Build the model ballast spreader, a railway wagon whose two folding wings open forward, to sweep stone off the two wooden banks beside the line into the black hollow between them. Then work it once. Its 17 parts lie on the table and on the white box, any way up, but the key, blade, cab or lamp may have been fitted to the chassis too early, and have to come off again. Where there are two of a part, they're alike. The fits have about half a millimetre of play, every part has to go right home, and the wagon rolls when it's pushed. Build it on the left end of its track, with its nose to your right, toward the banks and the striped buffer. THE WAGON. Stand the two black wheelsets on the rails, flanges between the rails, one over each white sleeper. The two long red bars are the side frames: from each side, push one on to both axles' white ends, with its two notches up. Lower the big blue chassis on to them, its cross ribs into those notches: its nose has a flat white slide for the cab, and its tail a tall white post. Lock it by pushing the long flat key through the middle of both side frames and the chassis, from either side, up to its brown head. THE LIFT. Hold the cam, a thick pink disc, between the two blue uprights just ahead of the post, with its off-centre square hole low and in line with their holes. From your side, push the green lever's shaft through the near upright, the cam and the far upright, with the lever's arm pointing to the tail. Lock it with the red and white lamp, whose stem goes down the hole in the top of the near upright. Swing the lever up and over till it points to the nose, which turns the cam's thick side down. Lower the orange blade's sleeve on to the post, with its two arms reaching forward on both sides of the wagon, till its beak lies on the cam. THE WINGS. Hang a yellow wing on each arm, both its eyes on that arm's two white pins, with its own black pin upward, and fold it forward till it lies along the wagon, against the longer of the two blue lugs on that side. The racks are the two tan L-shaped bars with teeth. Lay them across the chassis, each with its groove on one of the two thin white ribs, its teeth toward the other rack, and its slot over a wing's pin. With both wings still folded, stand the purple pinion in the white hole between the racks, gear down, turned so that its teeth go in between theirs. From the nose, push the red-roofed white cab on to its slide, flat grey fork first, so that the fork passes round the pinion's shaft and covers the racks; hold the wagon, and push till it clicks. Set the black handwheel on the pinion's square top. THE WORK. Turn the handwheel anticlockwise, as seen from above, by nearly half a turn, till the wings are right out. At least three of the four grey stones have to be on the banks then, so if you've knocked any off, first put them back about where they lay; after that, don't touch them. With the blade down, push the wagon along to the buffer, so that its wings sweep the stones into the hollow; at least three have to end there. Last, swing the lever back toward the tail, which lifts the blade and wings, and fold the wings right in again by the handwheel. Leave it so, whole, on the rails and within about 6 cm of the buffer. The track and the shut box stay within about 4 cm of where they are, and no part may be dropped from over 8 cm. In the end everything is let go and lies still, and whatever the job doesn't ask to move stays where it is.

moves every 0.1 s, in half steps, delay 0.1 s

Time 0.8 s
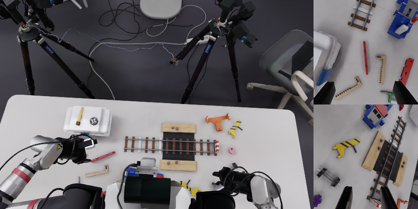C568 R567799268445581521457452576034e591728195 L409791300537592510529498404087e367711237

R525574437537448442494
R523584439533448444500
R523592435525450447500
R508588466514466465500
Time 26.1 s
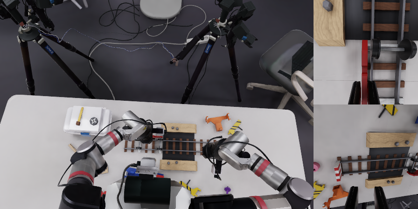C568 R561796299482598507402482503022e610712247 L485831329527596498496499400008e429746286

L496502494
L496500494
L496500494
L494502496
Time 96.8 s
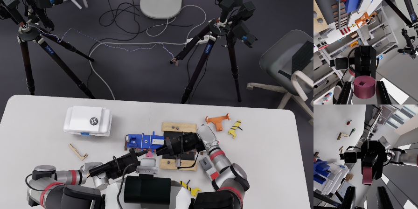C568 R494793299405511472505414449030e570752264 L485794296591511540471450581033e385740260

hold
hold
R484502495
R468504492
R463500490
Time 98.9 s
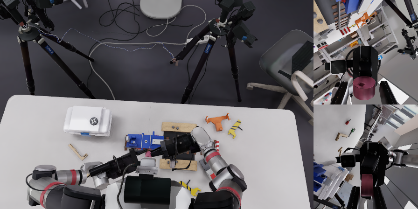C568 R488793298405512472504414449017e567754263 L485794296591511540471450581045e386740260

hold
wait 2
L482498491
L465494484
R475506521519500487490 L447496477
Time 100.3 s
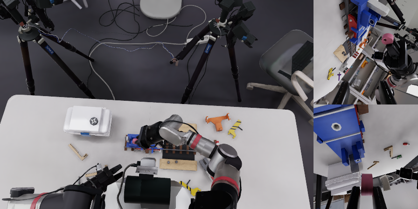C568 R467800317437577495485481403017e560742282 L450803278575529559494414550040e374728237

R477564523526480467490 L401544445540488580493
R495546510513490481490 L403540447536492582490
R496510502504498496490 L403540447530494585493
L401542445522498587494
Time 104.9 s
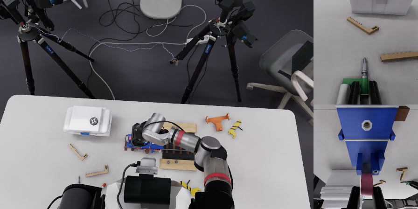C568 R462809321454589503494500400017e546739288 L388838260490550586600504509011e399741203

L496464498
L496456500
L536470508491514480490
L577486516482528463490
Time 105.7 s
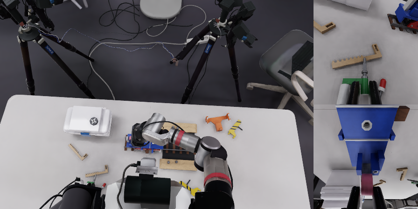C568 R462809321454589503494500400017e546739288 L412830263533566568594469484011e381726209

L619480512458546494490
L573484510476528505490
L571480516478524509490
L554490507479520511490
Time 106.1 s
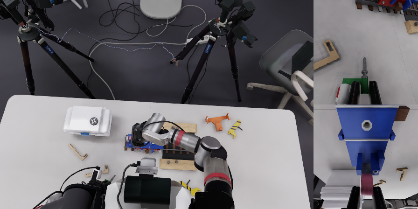C568 R462809321454589503494500400017e546739288 L433827264550579536586459469011e375724219

L568478541499512520490e554556451
L540486544509502526490e561556443
L551478566516496539490
L556480579534484538490
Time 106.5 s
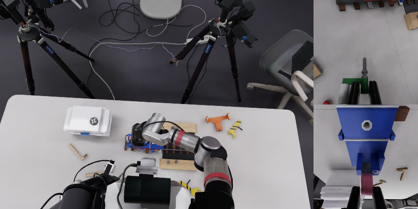C568 R462809321454589503494500400017e546739288 L443825270538588530589474463011e386734210

L549476568533480514490
L539486558535476514490
L546484578555468509490
L560482579566462493490
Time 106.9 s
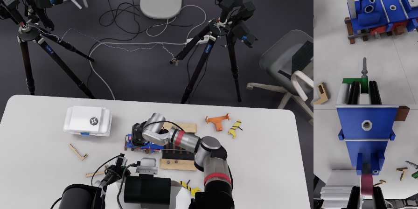C568 R462809321454589503494500400017e546739288 L453821287517579560596499474011e412746199

L541492560551468487490e618512496
L533498554541476486490
L528494543530488491490e504526532
L530490533524496491490e503520524
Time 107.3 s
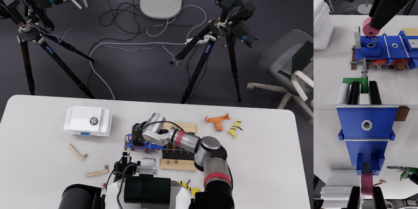C568 R462809321454589503494500400017e546739288 L457819297505558581600500493011e434748195

L525492521516500493490e503512516
L514498507506502498490
L506500502
hold
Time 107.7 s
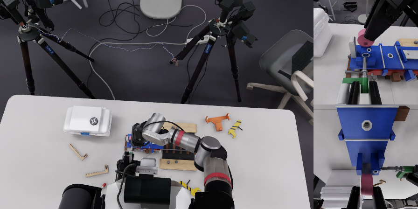C568 R462809321454589503494500400017e546739288 L461818300506551586600497494011e434750197

hold
R500498502490498500490
R500498502482498501490
R496496504478502501490
R496496504478500501490
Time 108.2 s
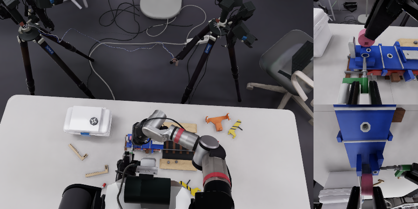C568 R463809322454588495494491401017e544738289 L461818300507550586600497494011e434750197

R498496504478500503490
R498496504478500503490
R498500502488500501490
R494502500
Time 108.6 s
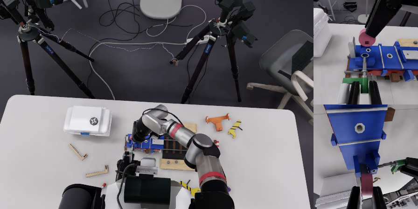C568 R463809323453586482495477403017e537736290 L461818300507550586600497494011e434750198

R496506498
R498506500
R498502502
R496500504e498490508
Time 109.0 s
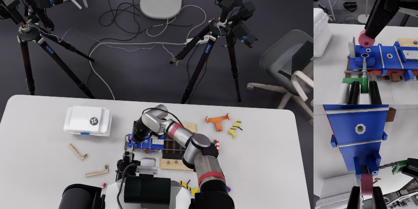C568 R463810323453586481494476403017e536735290 L461818300507550586600497494011e434750198

R496500500510500502490e520494507
R502504498518500499490
R502506492520500499490
R502504494520500499490
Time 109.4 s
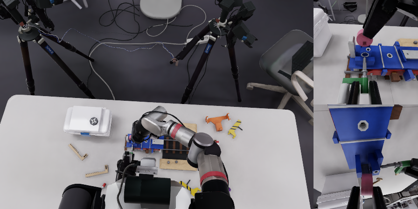C568 R462810323452587489494484401017e539735291 L461818300507550586600497494011e434750198

R502506494518498499490
R502506496514498499490
R502506496510500498490
R502506496510500498490
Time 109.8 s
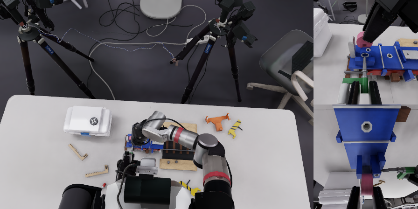C568 R462811322453588499494496400017e544736290 L461818300507550586600497494011e434750198

R502504498508500500490
R502506498
R502506500
R500508500
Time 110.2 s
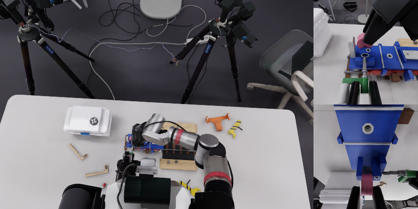C568 R463811321454589503494500400017e546737290 L461818300507550586600497494011e434750198

R500508498
R500506498
R500504500
R500506498
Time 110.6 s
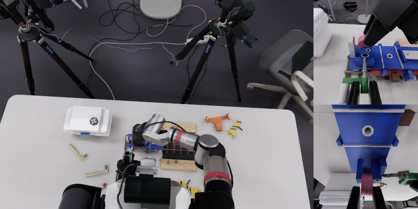C568 R463813321454589503494500400017e545737290 L461818300507550586600497494011e434750198

R500506498
R500508498
R498508498
R498504498
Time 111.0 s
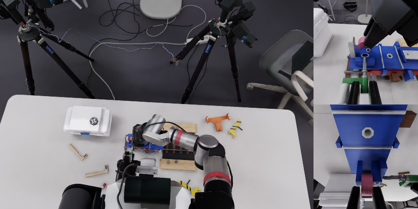C568 R463814321454589503494500400017e545737289 L461818300507550586600497494011e434750198

hold
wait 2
L500500508502500498490
L501498516
L501498512
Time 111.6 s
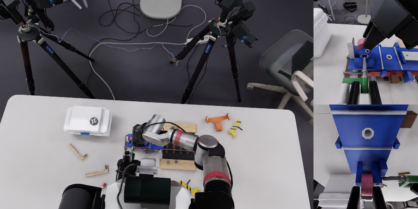C568 R463814321454589503494500400017e545738289 L461818301507550586600496494011e433751198

L498500510e457512522
L499500512e449516527
L503500514
L503500512
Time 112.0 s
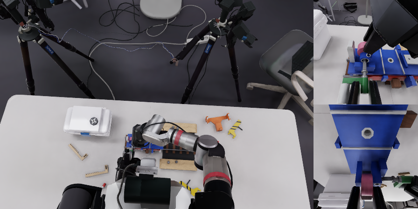C568 R463814321454589503494500400017e545738289 L461818304507550586600496494011e428753202

L498500510e469510522
L496500506e459508524
L500500506
L500500506
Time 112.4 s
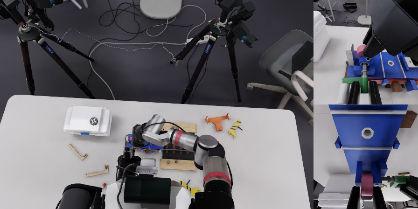C568 R463814321454589503494500400017e545738289 L462818306507550586600496494011e423755206

L498500506e471506523
L498498508e463506528
L500498508
L500500506
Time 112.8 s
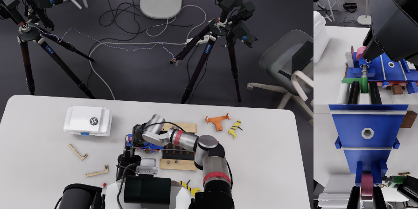C568 R463814321454589503494500400017e545738289 L462818307507550586600496494011e419756210

L498500504
L498500506e475504521
Re500490506 L498500506e471504525
Re500490508 L500500506
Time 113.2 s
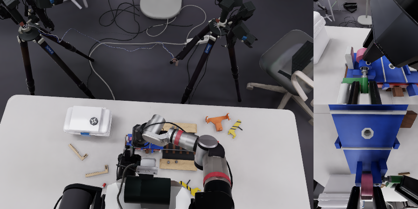C568 R463814321454589503494500400017e545737289 L462818308507550586600496495011e417757213

L502500504
L500500506
L500500506e485502517
L498498506e483502519
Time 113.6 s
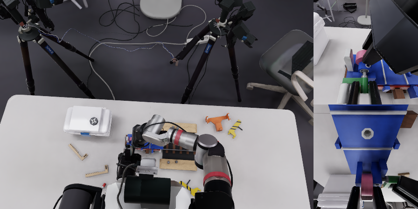C568 R463814321454589503494500400017e545737290 L462818309507550586600496494011e416757215

L500498506
L500500506
L498500506
hold
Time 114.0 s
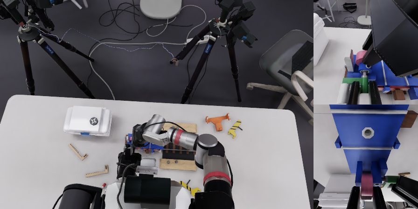C568 R463814321454589503494500400017e545736290 L462818310507550586600496494011e414757217

hold
hold
R500500500500500500515
R500500500500500500515
R500500500500500500512
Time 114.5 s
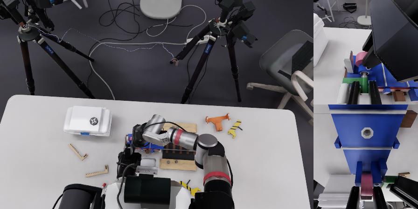C568 R463814321454589503494500400023e545736290 L462818310507550586600496494011e414758217

hold
hold
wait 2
R486502501
R474504501
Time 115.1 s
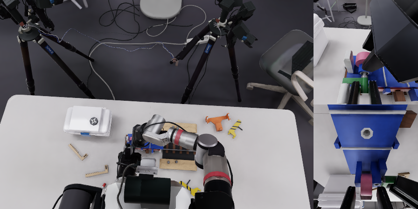C568 R462814321454589503494500400030e544736290 L462818310507550586600496494011e414758217

R470504503
R472506503
R476504503 Le487500511
R480502503 Le485500513
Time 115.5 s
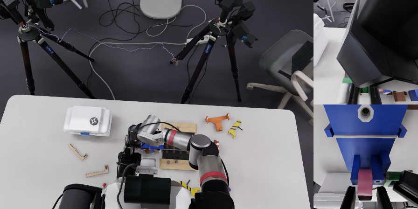C568 R456815321454589503494500400030e538737289 L462818310507550586600496494011e414758218

R490500504500500500484
R496500502500500500484
R500500502500500500490
R500500502500500500493
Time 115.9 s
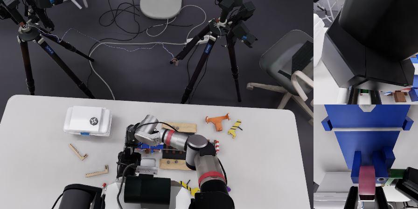C568 R454816321454589503494500400022e535737289 L462818310507550587600496494011e413758219

R500500502500500500493
R502500502500500500492
L502500504
L502500508
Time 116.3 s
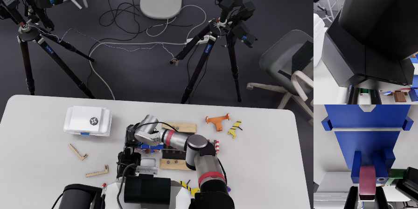C568 R454816321454589502494500400022e535737289 L462818310507550587600496494011e413758219

L502500510
L500500510
L500500510
L502500508
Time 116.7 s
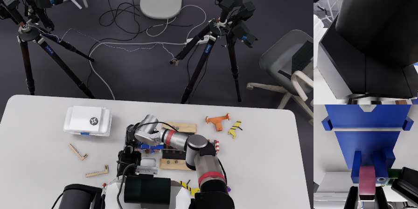C568 R454816322454589502494500400022e535736289 L462818312507550586600496494011e413758221

Re500490508 L500500506e493500512
Re500490506 Le493500510
hold
hold
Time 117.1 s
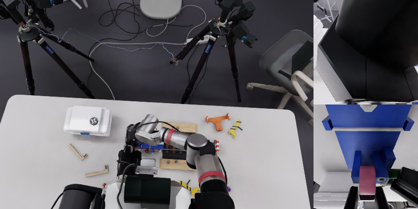C568 R455816322454589503494500400022e535736290 L462818313507550586600496494011e412758222

hold
hold
hold
hold
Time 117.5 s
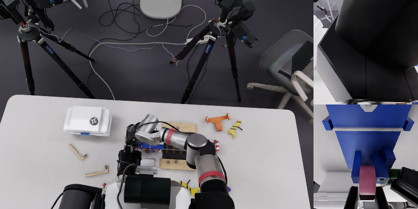C568 R455816322454589503494500400022e535736290 L462818313507550586600496494011e412758222

hold
R498500498500500500514 L500500502500500498514
R498500498500500500510 L500500502500500498508
R500500500500500500505 L498500502500500500505
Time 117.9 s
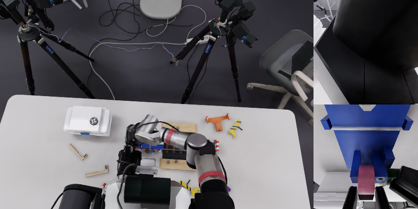C568 R454816321454589502494500400028e535735290 L462818313508550586600495494016e412758222

R504500504
R502500504
R502500504
R506490502 L500494490
R510482502 L499488478
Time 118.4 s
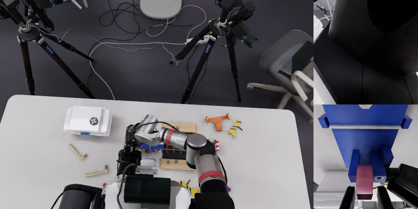C568 R454815321454589502494500400032e536735290 L462818313508550586600495494019e412758222

R518470501 L498480464
R522462499 L496476456
R554472495502500498500 L473478445484502509500
R586484492 L451482438467502520500
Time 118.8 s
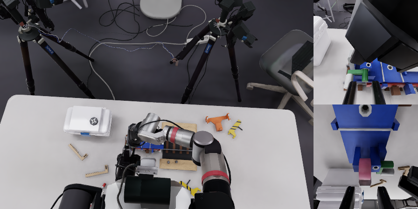C568 R459809321454589503494500400032e544733292 L460814305507552585600497494019e408755217

R619494486500502492500 L439488435449504525500
R631492483500502490500 L437494433437506529500
R635490483502500490500 L441494439435510529505
R635490481502500490500 L447494445435512527505
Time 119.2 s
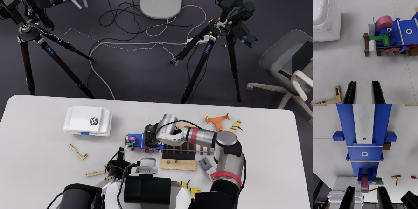C568 R483806319458591504493501400032e565728291 L447813290496582557598514487020e399751218

R635488479502502490500 L447494449433514523507
R635488477501502488500 L449494450433514519505
R633488475501502488500e589466445 L448506455435514517500e503512564
R633488473501502488500e583462438 L448520455433514515500
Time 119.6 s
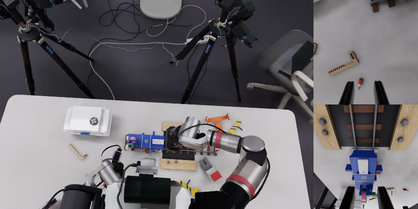C568 R511803315465594506492503400032e586720283 L436813278484598511593519467027e397752231

R631484469502502490500 L456552462428514510500
R628480464502502490500 L466580470428514506500
R626480458502502490500 L470582469450508506500e514502571
R624478452502502492500 L476576465470504503500e506498544
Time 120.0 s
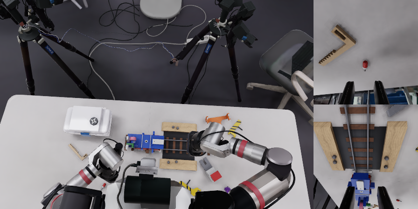C568 R539800308473596507492505400032e601709270 L427826269476590464587504451027e400755245

R610480454502502494500 L483542479486502503500
R598484457 L496510494
R553492475
R518500491 Le493494510
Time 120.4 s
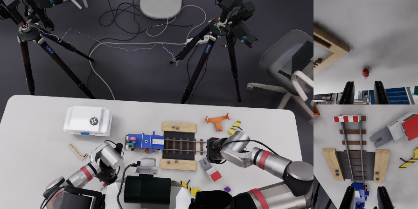C568 R560796300476597509491507401032e609696257 L424833266474586456587501450027e400754250

Le493494510
hold
hold
hold
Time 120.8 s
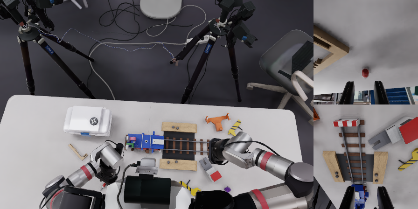C568 R561796299477597509491507401032e609695256 L424833266474586456587501450027e400754251

hold
hold
hold
hold
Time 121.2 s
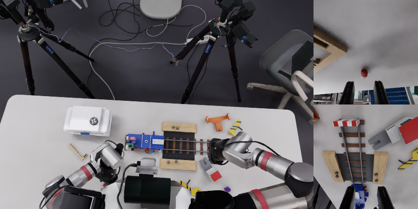C568 R561796299476597509491507401032e609695256 L425833266474586456587501450027e400754251

L494516492504500504500
L489530485508500508500
L489530481504500506500
L495524484e494496508
L496514490e493492514
